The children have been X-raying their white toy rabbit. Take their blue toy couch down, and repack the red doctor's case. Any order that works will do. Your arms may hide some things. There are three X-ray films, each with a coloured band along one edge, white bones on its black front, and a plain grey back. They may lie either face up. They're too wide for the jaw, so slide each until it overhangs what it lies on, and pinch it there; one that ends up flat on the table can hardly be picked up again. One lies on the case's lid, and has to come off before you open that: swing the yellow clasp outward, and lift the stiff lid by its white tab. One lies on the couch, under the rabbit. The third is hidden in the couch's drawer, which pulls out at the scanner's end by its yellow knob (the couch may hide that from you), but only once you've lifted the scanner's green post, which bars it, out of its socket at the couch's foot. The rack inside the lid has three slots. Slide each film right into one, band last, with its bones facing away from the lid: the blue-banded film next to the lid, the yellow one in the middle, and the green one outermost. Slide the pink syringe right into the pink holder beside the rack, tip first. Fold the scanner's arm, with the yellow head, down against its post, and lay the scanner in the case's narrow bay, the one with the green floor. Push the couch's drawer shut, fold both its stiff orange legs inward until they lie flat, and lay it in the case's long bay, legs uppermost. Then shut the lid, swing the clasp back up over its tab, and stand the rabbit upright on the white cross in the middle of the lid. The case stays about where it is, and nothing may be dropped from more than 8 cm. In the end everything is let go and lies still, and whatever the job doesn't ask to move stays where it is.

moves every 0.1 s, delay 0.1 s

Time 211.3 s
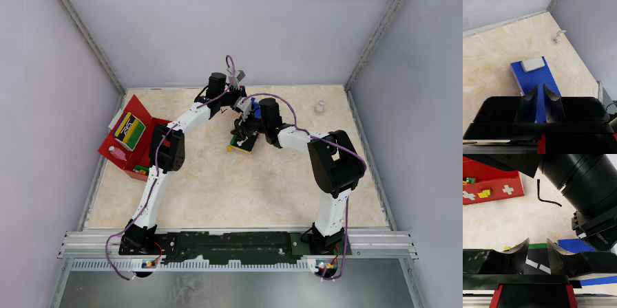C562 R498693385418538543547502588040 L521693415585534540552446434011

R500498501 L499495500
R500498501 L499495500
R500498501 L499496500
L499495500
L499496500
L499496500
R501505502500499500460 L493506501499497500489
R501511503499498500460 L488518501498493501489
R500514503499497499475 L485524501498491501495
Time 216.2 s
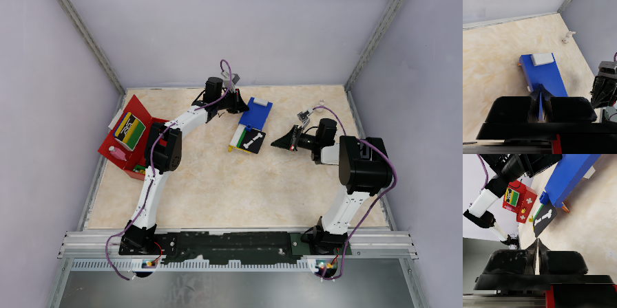C562 R539696369410515541530590533000 L516697416580537547560446441000

R512515508468501524500 L507484500504502497500
R497509509476501518500 L507484500504502497500
R483505508482501513500 L507484500504502497500
R479500505488501509500 L507484500504502497500
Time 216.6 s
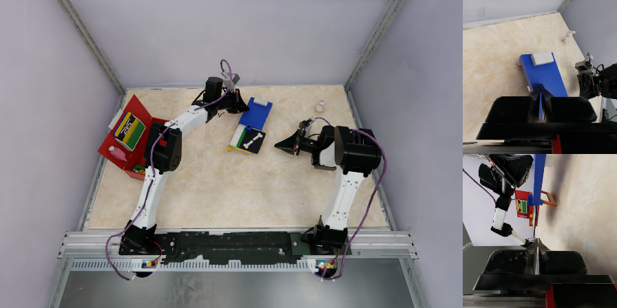C562 R543703372409508541510599504000 L516697416580537547560446441000

R480499505491501506500 L507484500504502497500
R486502503493502504500 L507484501504502497500
R493504503493503503500 L506485501504502497500
R496505503494503502500 L504487501503501497500
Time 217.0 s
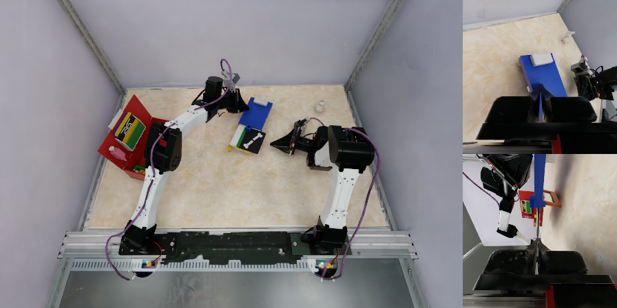C562 R538702373408505539505600500000 L516696416581536547559446440000

R496506502494502501500 L503491500502501498500
R498505500496502501500 L503491501502501498500
R500503498497501500500 L503491500502501498500
R500504498497501500500 L503491501502501498500
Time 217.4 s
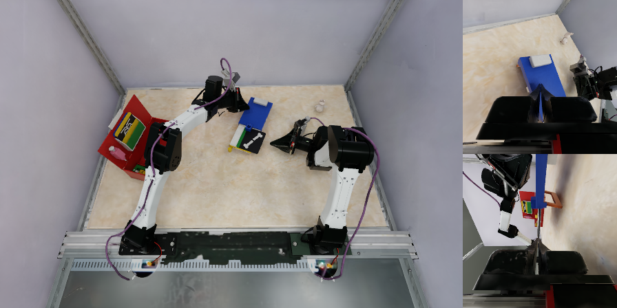C562 R538701373408504539504600500000 L516695416581536547559446439000

R499504499496501500500 L503493500502501498500
R498504498496501500500 L503493500502501498500
R498504498496501500500 L503493500
R498504498496501500500 L503493500
R498505498496501500500 L502493501
R498505498496501500500 L502493501
R498504498496501500500 L502493501
R499504498496501500500 L503493500
R499505498496501500500 L503493500
R499505498496501500500 L503493501
R499504498496501500500 L502493501
R498504498496501500500 L502493501
R493508499494501501540 L502493501
R488511499492502501540 L502494501
